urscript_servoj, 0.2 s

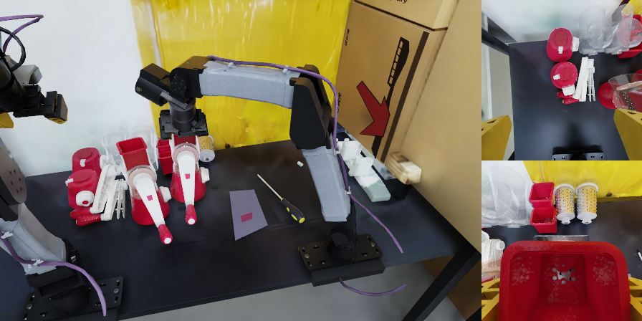R joints 58 113 112 -67 27 52, 303 36 218, 56 4 -83, 3 -100 -3, 63. L joints 13 78 98 -83 5 11, 278 358 312, 45 1 -89, 0 -100 -1, 93. Camera -371 20 665, 76 -16 -63, -20 -98 1
servoj([1.0190, 1.9802, 1.9543, -1.1613, 0.4733, 0.9051]) # right
rq_move(83) # right
servoj([0.2208, 1.3648, 1.7092, -1.4534, 0.0866, 0.1967]) # left
rq_move(0) # left

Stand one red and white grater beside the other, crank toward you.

servoj([1.0258, 1.9895, 1.9230, -1.1754, 0.5004, 0.9344]) # right
rq_move(196) # right
